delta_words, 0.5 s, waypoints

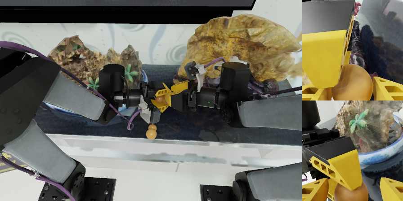R 54 409 354, -91 21 36, 41 33 85, 55. L 39 428 347, 97 19 13, -13 92 -38, 39. Camera 546, -2 78 62, 100 3 0

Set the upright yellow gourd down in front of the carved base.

R left 3 down 14 near 10 tipnear 2 ccw 2 open 1 L right 0 tipaway 0 close 6
